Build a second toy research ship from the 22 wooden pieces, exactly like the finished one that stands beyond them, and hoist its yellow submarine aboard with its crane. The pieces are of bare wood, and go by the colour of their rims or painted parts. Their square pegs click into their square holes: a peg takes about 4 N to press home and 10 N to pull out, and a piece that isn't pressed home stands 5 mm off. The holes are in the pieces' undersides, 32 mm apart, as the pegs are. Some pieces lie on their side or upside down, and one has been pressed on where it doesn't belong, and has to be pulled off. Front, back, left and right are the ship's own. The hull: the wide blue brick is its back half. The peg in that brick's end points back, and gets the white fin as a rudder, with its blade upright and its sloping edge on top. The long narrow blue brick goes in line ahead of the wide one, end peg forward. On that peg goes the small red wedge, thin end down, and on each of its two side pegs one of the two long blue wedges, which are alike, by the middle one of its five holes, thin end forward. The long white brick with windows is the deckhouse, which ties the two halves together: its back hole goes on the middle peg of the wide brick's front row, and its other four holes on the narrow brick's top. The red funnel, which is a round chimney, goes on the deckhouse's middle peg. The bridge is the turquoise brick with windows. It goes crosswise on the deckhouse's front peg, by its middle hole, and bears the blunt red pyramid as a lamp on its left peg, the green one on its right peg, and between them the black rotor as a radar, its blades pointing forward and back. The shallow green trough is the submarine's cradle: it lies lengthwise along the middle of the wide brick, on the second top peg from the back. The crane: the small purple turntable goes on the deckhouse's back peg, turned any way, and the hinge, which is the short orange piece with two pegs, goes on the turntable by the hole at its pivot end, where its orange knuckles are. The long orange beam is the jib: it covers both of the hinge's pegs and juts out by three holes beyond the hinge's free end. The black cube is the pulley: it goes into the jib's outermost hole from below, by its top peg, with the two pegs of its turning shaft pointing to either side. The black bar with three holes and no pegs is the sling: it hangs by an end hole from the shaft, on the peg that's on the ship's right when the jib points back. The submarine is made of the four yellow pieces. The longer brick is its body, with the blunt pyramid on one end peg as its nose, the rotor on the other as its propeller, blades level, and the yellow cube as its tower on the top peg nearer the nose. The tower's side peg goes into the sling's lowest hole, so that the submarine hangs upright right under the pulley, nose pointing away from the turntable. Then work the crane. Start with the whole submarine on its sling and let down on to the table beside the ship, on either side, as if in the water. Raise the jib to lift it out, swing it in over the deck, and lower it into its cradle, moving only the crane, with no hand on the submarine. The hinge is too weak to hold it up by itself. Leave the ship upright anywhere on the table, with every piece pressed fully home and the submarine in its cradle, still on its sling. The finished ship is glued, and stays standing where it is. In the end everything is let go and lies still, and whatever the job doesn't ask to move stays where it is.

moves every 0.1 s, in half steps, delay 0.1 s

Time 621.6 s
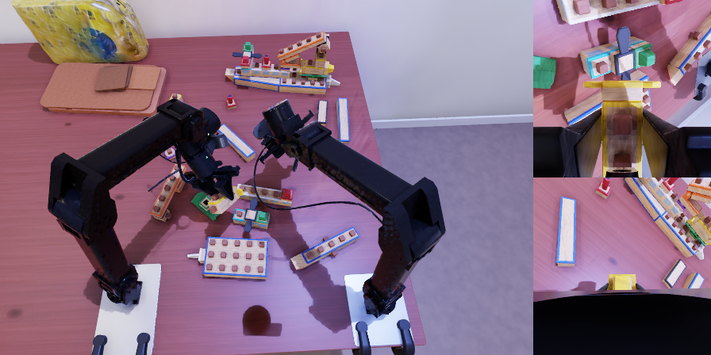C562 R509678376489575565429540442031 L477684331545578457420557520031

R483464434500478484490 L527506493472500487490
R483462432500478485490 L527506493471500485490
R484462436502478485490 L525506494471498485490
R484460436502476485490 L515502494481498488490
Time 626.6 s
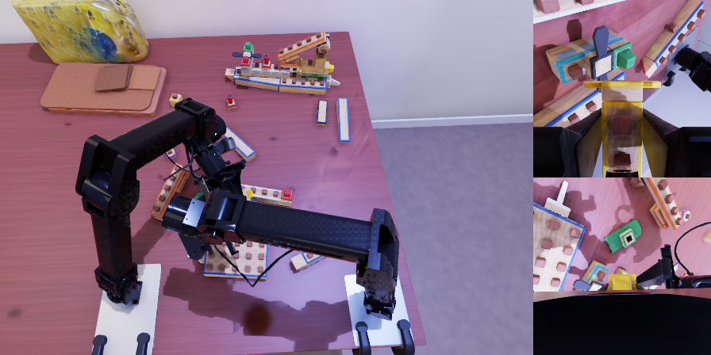C562 R472676321487585550540551424031 L483685331552563443426567507031

R506506507
R511508510501500498490 L500498498
R516510513501502496490 L496496493497500503490
R522514515502502491490 L493492487493500504490
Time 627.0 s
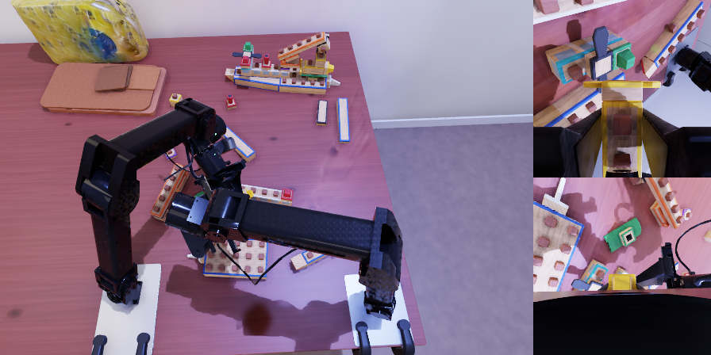C562 R473676322486585550540551424031 L483685331553563443426567507031

R527516518503504487490 L492490484493500504490
R532516519503504487490 L491488480491500504490
R529514517503504487490 L491488482491500504490
R527512518505504486490 L492488484491500504490
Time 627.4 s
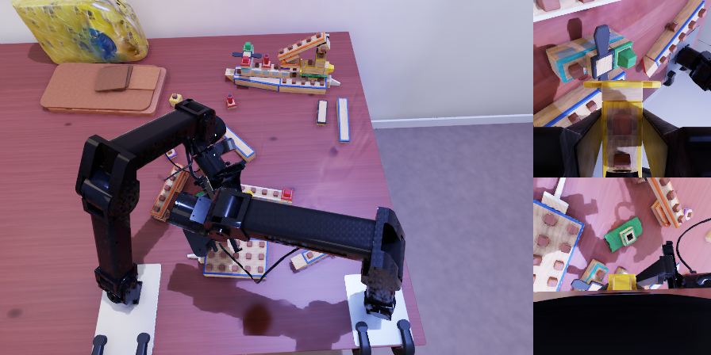C562 R474677323485586550540551424031 L482686330552563443426567506031

R522508513503504489490 L495490487495500503490
R517506510504504491490 L496490491
R512502507502504493490 L497492495497500503490
R510502506502502493490 L497494497
R505500503503502495490 L500498498500500500490
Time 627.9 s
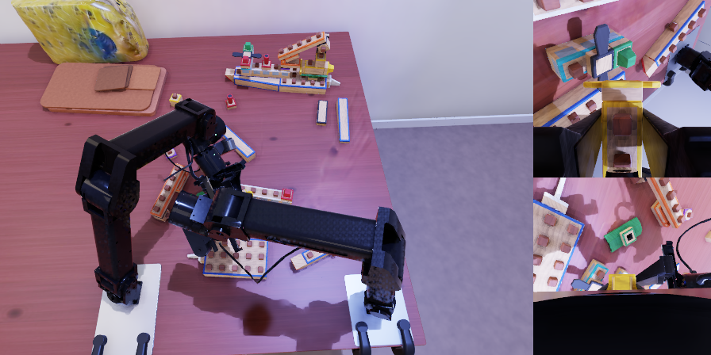C562 R474677323486586550540551424031 L482685330552563442426567506031

R500500500501502498490 L500500502
R498500500 L501502504502500500490
L501500504
L501502504
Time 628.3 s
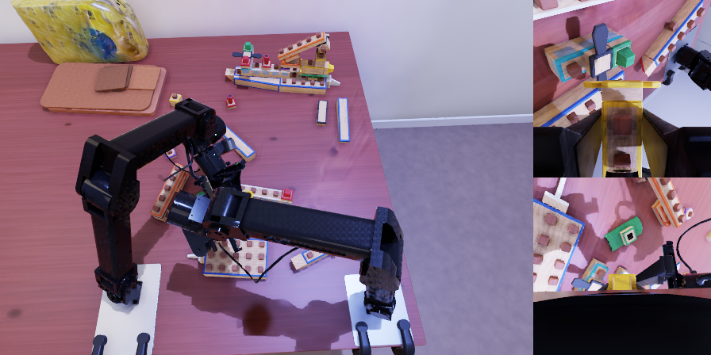C562 R474677323487586550540550424031 L483685330553563442427568506031

L501502504
L501502504
L501502504
hold
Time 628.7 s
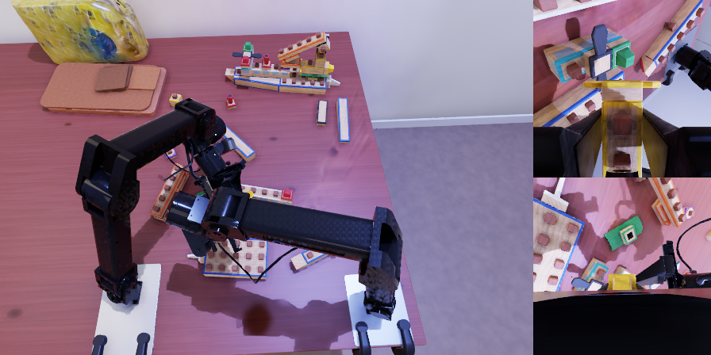C562 R474677323487586550540551424031 L483685330553563443427568507031

hold
hold
R500498500500498502519
R500498500500498502519
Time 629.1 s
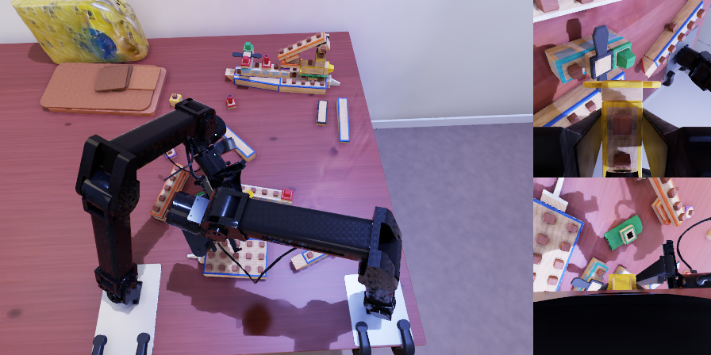C562 R474677323488585550540551424033 L483685331552563443426567506031

R498498499500498502515
hold
R504500499
R504502499
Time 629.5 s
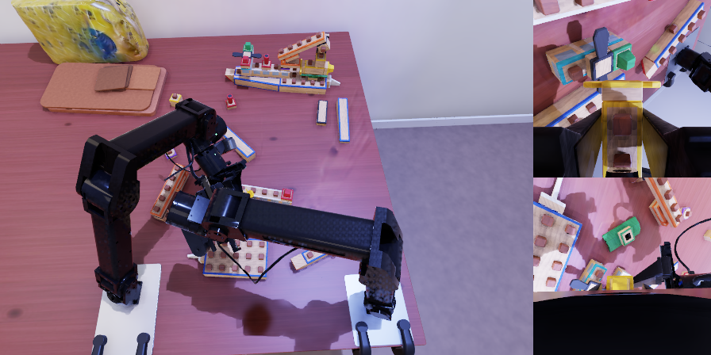C562 R473677323486585551540552424048 L483686331552563443426567507031

hold
R505478486498502499500
R510454473
R537460491498518507500
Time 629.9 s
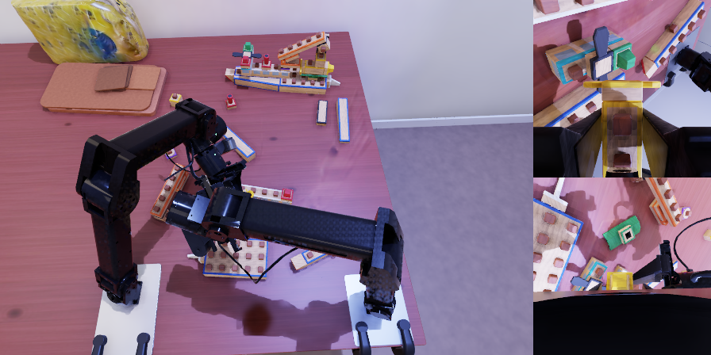C562 R474672321486585550540551424048 L483685331552563443426567507031

R562476515497532511500
R571490538498538515500 L491504513505498503490
R569498542498534515500 L483508523510496508490
R552500536500526515500 L484508525513496509490
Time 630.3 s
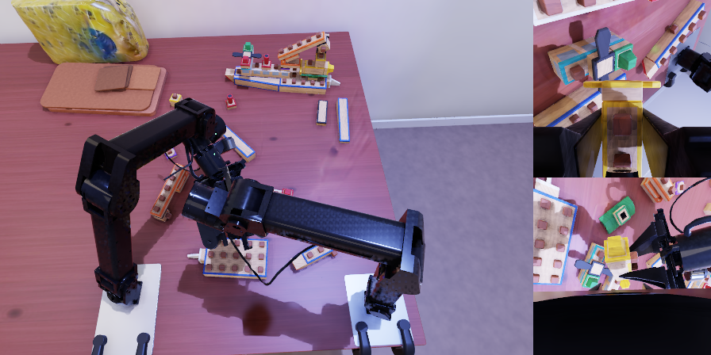C562 R486669325490585551521552417048 L481686332552565445425566508031

R548500535498526515513 L480512534517492512490
R555500538498528517513 L474514546522490515490
R550500535500526515506 L474514544520490515490
R550498535500526515500 L474514546521490517490
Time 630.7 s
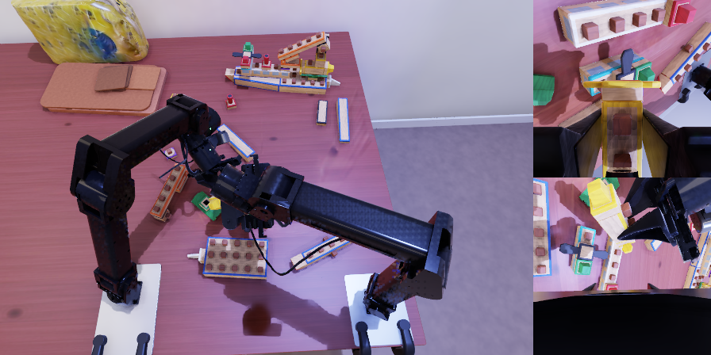C562 R497669332491585552502553415061 L477689339548575455419558511031

R555500538498528517500 L473514550523490519490
R551498537498526515500 L475514548523490517490
R550498535500526515500 L473514548523490517490
R555500538498528517500 L472514551525490516490
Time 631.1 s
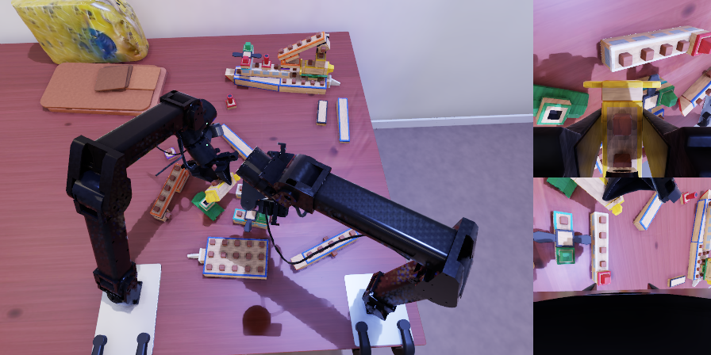C562 R507669339492585552484551415061 L472692347541585467413547514031

R550500535500526515500 L472512546522490515490
R549500537500524515500 L473514548523490517490
R552504541498526517500 L470516553525488518490
R547502538500524515500 L473514548523490517490
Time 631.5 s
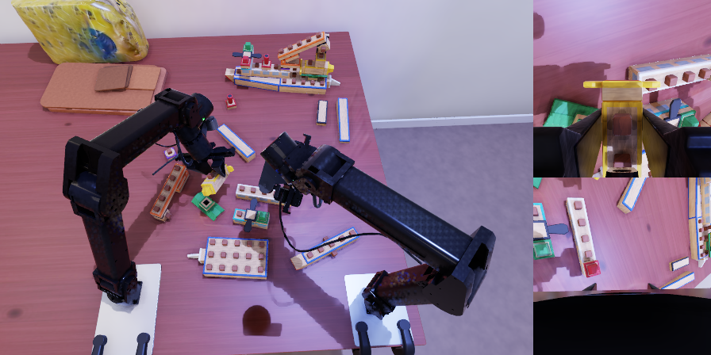C562 R519670346494585553465548419061 L467695355533592481408536515031

R541506541500526515500 L472514551525488516490
R545512546498528517500 L470514553525488518490
R540512544500524515500 L473512548522490515490
R534518545500524515500 L472512551524490514490
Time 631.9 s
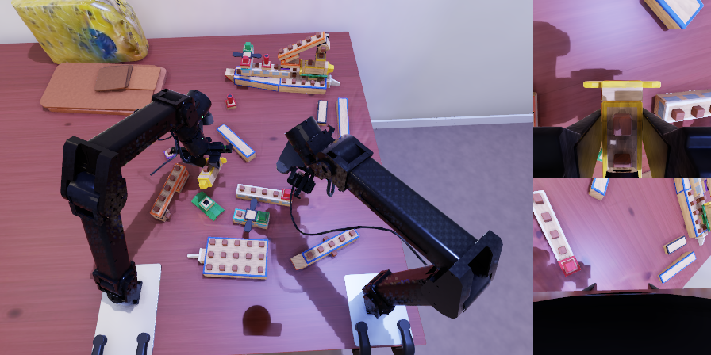C562 R528672354496585553449544426061 L462697363524597495404524514031

R534522553500528516500 L468516553525488518490
R531520548500526515500 L472512551525488516490
R529522548500524516500 L472514551525488516490
R531526556500526516500 L470516553525488516490
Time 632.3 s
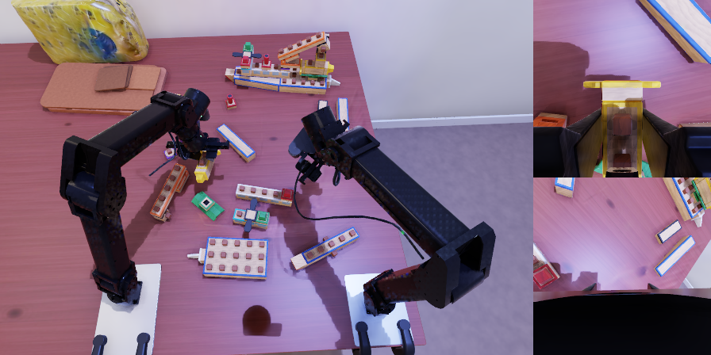C562 R534676362497585553434538435061 L457700371514599508402513512031

R528524553500526515500 L472512552525488516490
R526522553500526516500 L479520540522490515490
R529522559502528518500 L487528530520490514490
R530522554501526514500 L491526523517492510490
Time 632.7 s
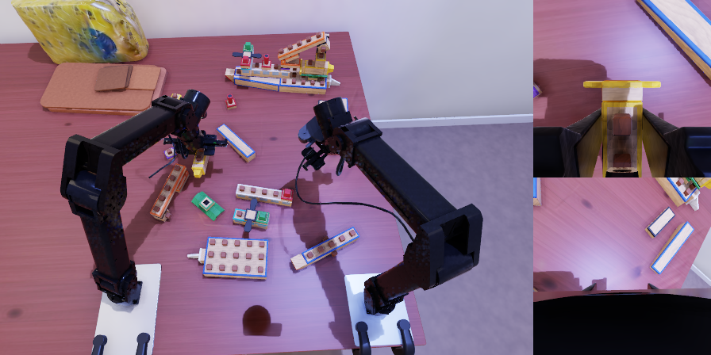C562 R540682373498585552421531447061 L453704377504598520400503508031

R528522555501524514500 L496522517512494505490
R529524559500526516500 L498520515509494502490
R530522552500526515500 L499518511507496502490
R530522552500526516500 L498518509505498503490
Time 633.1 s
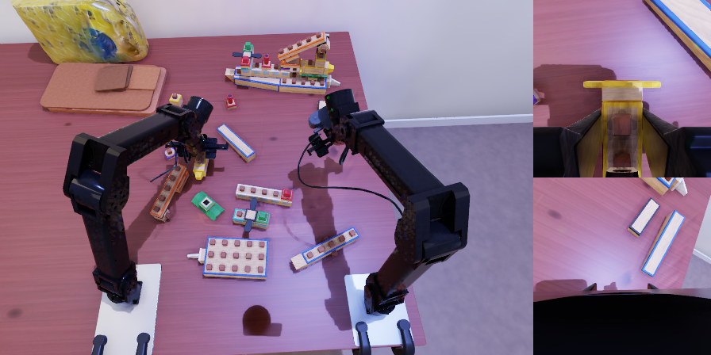C562 R546687382500586551412524460061 L452709378502597523400501506031

R531524558502528516500 L500520508
R530524554501526514500 L500520508
R530524554500526515500 L498510509504498501490
R532526560500528516500 L498502509506496500490
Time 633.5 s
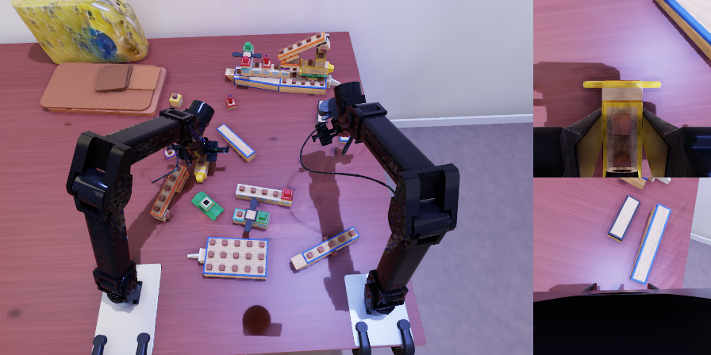C562 R552691392500586551405516474061 L452712378502597523400500507031

R532526552500526515500 L498500509506498500490
R530524546499524513500 L498500509504498501490
R526520547501524512500 L498500509
R525522541501522512500 L498500509
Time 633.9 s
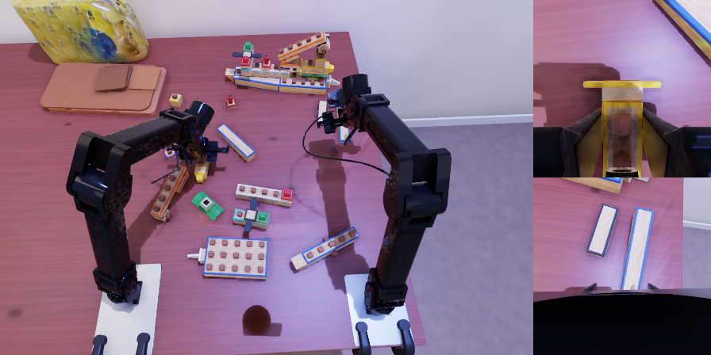C562 R558696402501586550401508490061 L452712378502597524400500506031

R521520534499518511500 L498500509
R514510521500512506500 L500500506
R510514514499508504500
R505518513499506502500
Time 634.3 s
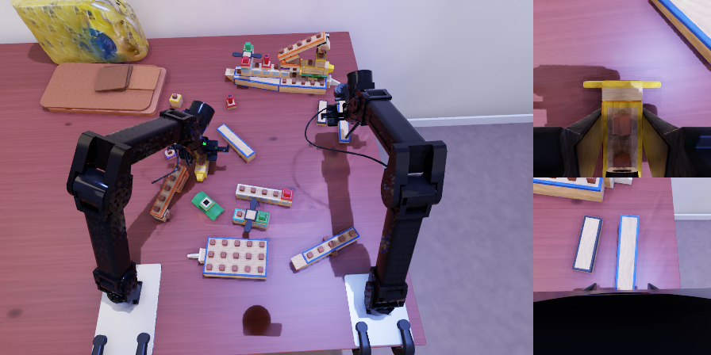C562 R560698406501587550400503497061 L452712379501597525400500506031

R508520515499506502500
R508518515500506502500
R508514515501506504500
R508514515501506504500
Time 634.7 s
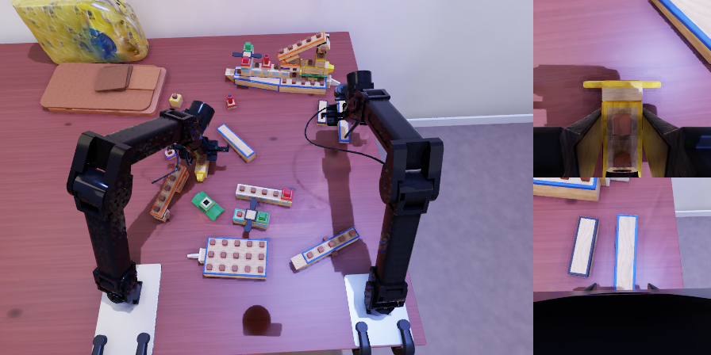C562 R561701408501587549400502500061 L452712379501597525400500506031

R508514515500506502500
R507512513500506502500
R504508509
R505504505
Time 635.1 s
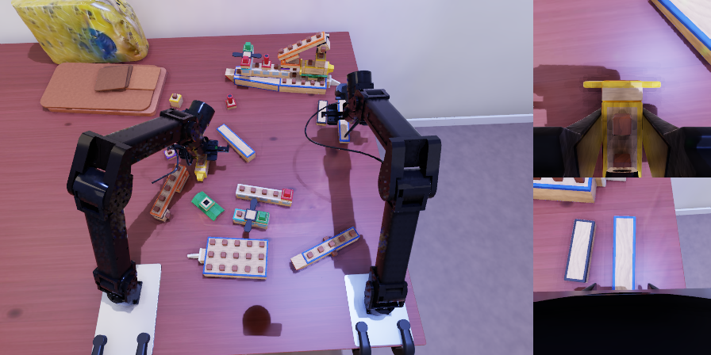C562 R561702410501587549400500502061 L452712379501597525400500506031

R505504503
R505504503
R505506503
R503506503
R502504501
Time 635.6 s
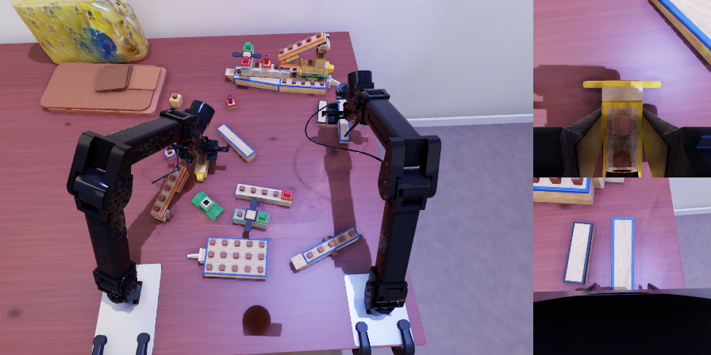C562 R562703410501587549400500503061 L452712379501597525400500506031

hold
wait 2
L500500498500500500519
L500500498500500500519
L500500500500500500516
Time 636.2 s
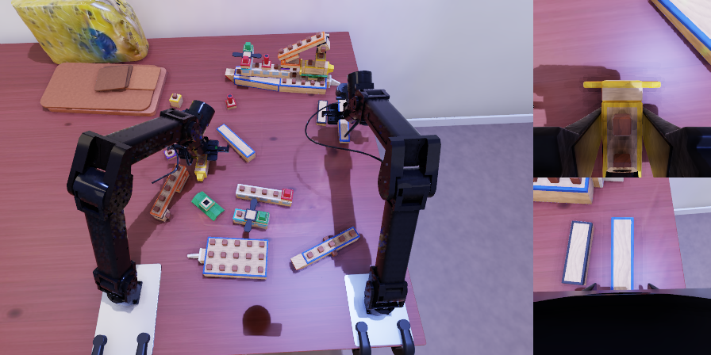C562 R562703410501587549400500503061 L452712379501597525400500506040

hold
hold
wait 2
R500514508
R500528516
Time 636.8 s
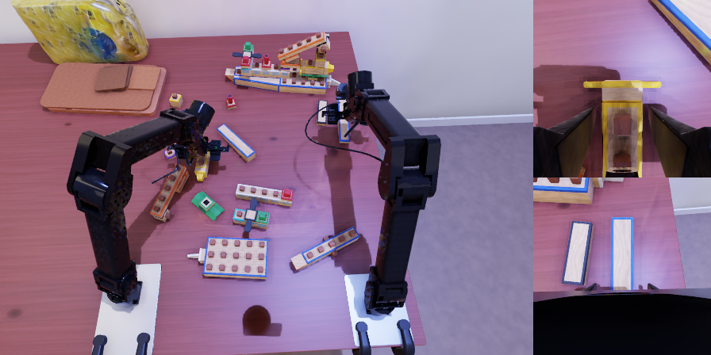C562 R562704411501587550400500503061 L452712379501597525400500506049

R500528515
R501522512
R501516514
R501516512
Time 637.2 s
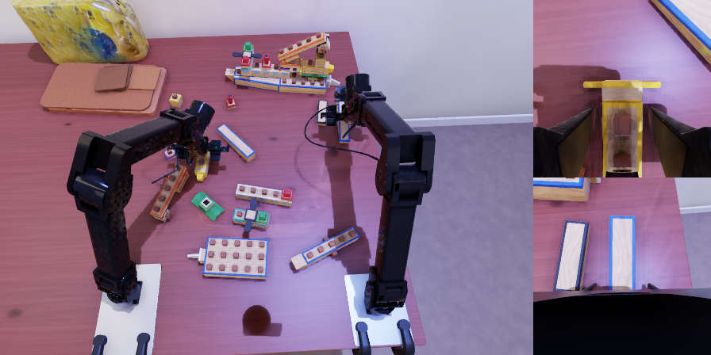C562 R562709413502587549400500503061 L452712379501597525400500506049

R500514508
R500510506
R500510508
R500512508
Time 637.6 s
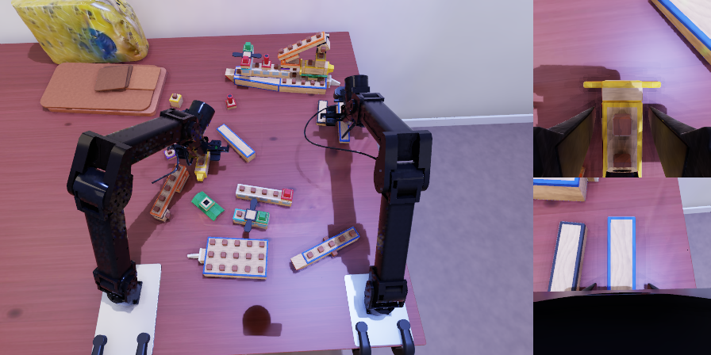C562 R562711415502587549400500503061 L452712379501597525400500506049

R500512506
R501506504
hold
R500500500501498498460
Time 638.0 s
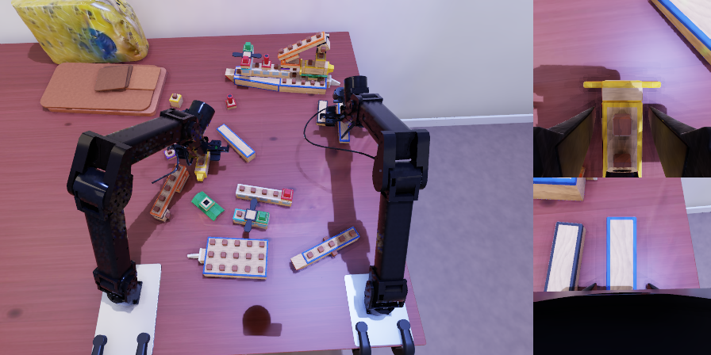C562 R562712416502587549400500504061 L452712379501597525400500506049

R500502500501498498460
R498502499500498498460
R498498499500500500469
R498498499500500500469
